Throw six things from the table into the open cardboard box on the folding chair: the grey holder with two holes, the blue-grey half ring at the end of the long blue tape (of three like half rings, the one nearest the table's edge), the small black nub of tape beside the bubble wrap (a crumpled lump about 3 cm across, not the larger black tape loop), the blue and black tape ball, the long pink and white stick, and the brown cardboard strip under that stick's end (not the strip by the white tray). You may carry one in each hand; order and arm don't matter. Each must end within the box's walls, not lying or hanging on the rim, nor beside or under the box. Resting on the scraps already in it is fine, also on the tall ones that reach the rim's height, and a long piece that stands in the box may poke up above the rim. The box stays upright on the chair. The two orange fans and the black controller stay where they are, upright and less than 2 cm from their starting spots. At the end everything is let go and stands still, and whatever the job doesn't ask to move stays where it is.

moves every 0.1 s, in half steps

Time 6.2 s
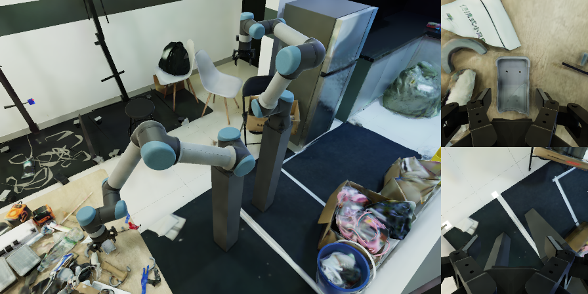C545 R541690632498600499600502509085 L361811388500600501570500571060

L500532500
L500516500
L498506499
hold
hold
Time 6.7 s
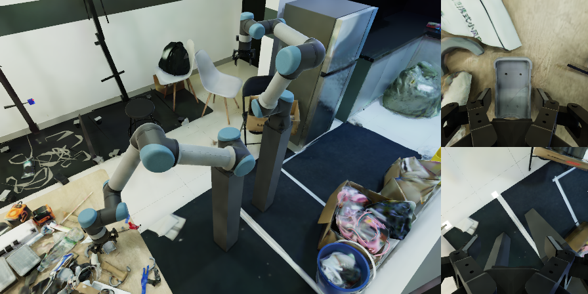C545 R541690632498600499600502509085 L361814388500600501570500571060

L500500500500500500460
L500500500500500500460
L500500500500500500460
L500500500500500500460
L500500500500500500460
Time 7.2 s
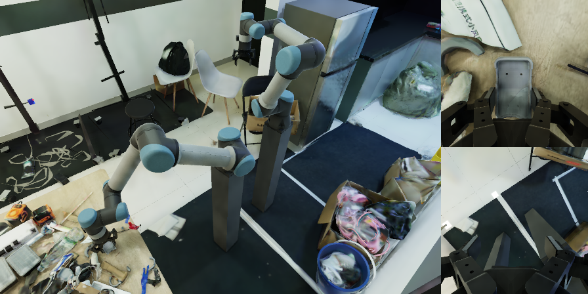C545 R541690632498600499600502509085 L361814388500600501570500571046

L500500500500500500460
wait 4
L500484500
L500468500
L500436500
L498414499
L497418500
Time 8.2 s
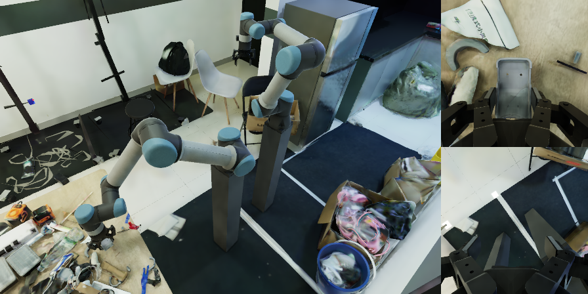C545 R541690632498600499600502509085 L361804388500600501570499571045

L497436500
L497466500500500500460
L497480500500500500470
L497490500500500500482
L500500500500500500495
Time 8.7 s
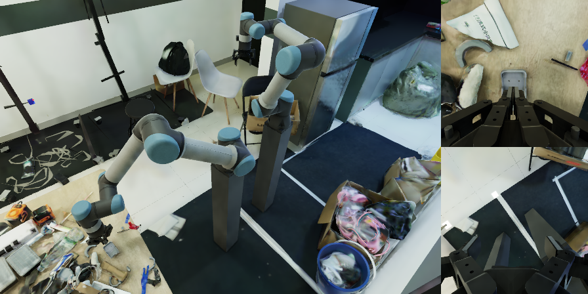C545 R541690632498600499600502509085 L361799388500600501570499571001

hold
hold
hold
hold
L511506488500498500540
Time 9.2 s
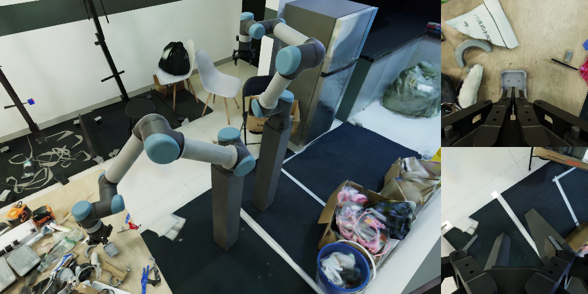C545 R541690632498600499600502509085 L361799388500600501570499571001

L523514477500498500540
L532522470499498502540
L534524471499498502540
L523518483500498500540
L511512494501498498530
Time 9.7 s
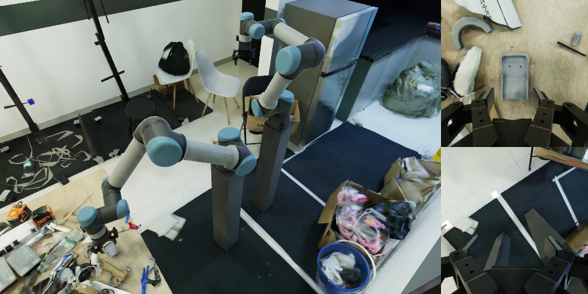C545 R541690632498600499600502509085 L366802382499600500569500572059

L504508501501500498518
L503506500500500500505
L503506500
L502504501
L502504501
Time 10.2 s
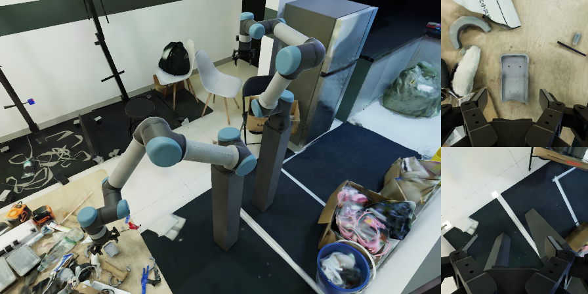C545 R541690632498600499600502509085 L367803382500600500569500572070

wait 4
L499520502501500498490
L499538504501498498490
L500550503500498500491
L499550502
L497540500
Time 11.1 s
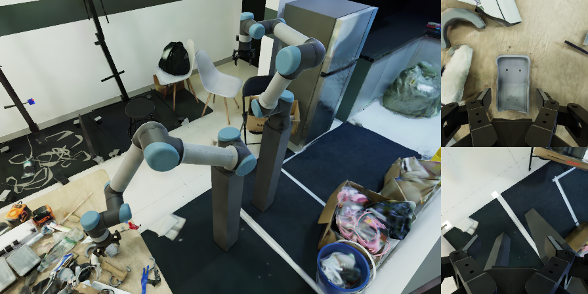C545 R541690632498600499600502509085 L367811383500600501568500573060

L499532502
L499514502
L497506500
L496500502
hold
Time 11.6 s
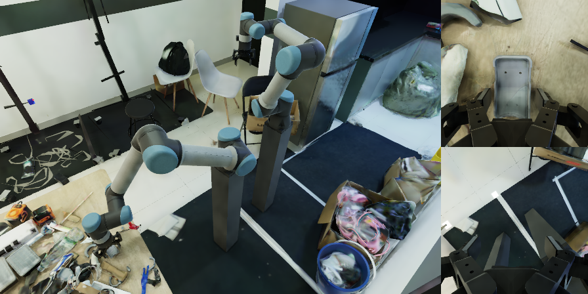C545 R541690632498600499600502509085 L367815383500600501568500573060

L497500500500500500460
L497500500500500500460
L499500502500500500460
L499498502500500500460
L499496502500500500460
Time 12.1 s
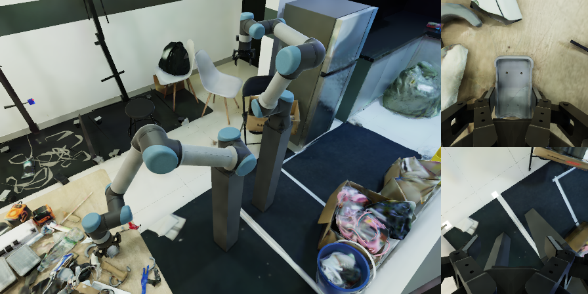C545 R541690632498600499600502509085 L367815383500600501568500573047

L499496502500500500460
hold
L497496500
L497496500
hold
L500482500
L500466500
L498436499
L497416500
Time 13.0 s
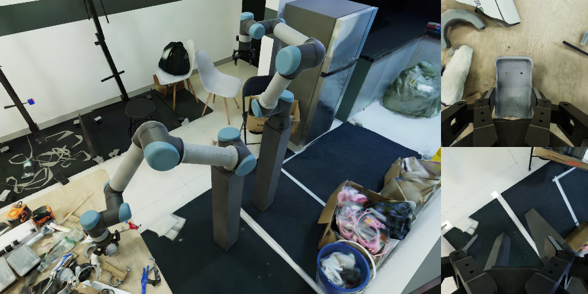C545 R541690632498600499600502509085 L367808383500600501568499573047

L497422500
L498440499
L498470499
L498484499
L500496500
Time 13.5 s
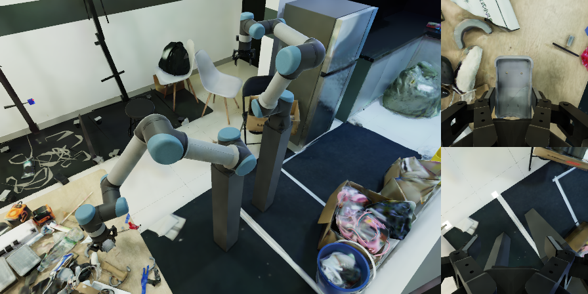C545 R541690632498600499600502509085 L367799383500600501568499573047

L500496500
L500496500
L498494499
L498496499
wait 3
R496504499499500502460 L502496513
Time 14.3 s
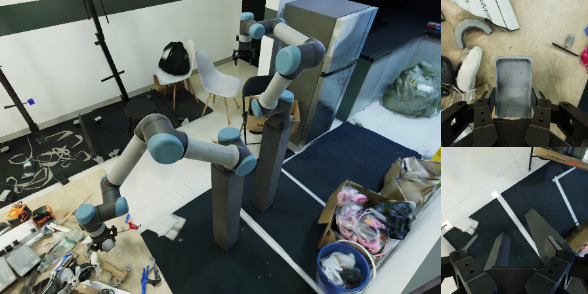C545 R541690632498600499600502509084 L367798383500600501568499573047

R493506499500500503460 L506492527
R484514500498498506460 L515480561500502500490
R477520499498498509469 L521470585501504498490
R466530499497496513483 L525462620501510498490
R460534497497498516495 L524460636501516496490
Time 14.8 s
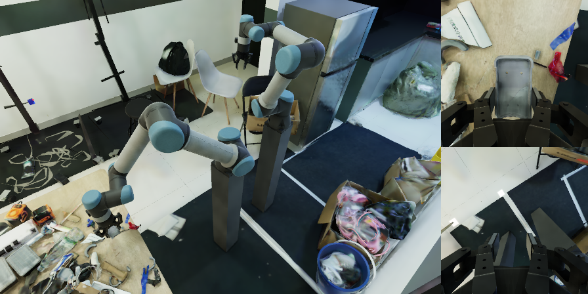C545 R536694632492600497599508510038 L371792401501600501571498570047

R452544497495496517500 L521462652502526494490
R445548496494496519500 L515466652504532493490
R439556497494494522500 L510472655505540491490
R435556496494494524500 L509474657505544491490
R433558494494494524500 L507476658506548490490
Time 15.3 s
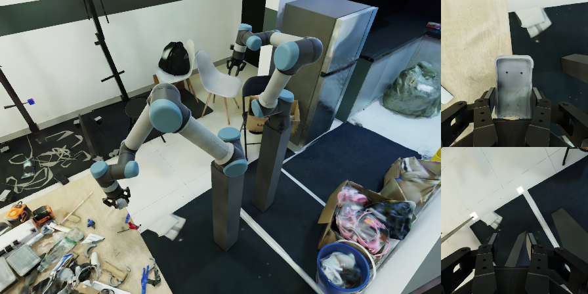C545 R525705631478597493596523512038 L374786432507600503586492550047

R433558494494494524500 L507478655509548489490
R436558494494494524500 L506480657509550489490
R436558494494494524500 L507480655511550491490
R435556496494496524500 L509478657511550491490
R433558494494496524500 L510478655512548489490
